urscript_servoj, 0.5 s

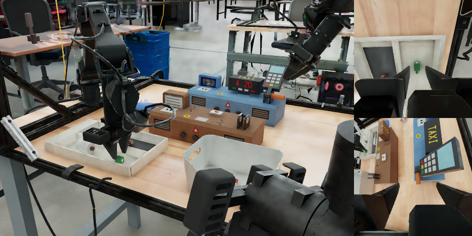R joints -47 85 65 -56 -31 -36, 162 -201 161, -20 50 -84, 96 -6 -27, 79. L joints -37 133 106 -63 0 -37, -278 113 34, 0 0 -100, -100 1 0, 31. Camera -844 -372 426, 81 45 -38, 49 -87 -1
servoj([-0.8239, 1.4840, 1.1266, -0.9729, -0.5339, -0.6269]) # right
rq_move(2) # right
servoj([-0.6469, 2.3203, 1.8477, -1.0923, -0.0060, -0.6466]) # left
rq_move(156) # left

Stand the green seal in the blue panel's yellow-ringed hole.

rq_move(1) # right
servoj([-0.6471, 2.3361, 1.8203, -1.0517, -0.0056, -0.6470]) # left
rq_move(172) # left
